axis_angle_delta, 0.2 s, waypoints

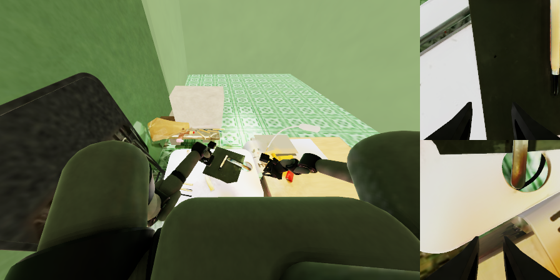R 400 -264 102, 20 38 -90, 88 -47 0, 23. L 508 68 62, 33 -20 -92, -53 -85 0, 37. Base. Camera 64 58 726, 69 0 -72, 0 -100 0

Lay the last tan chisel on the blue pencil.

right position: 0.0 0.0 0.0; rotation: -0.28 0.38 0.88 0.1; gripper: 2.4
left position: 0.7 -2.9 -0.1; rotation: -0.58 -0.73 0.35 1.3; gripper: 3.7
base: 0.0 0.0 0.0
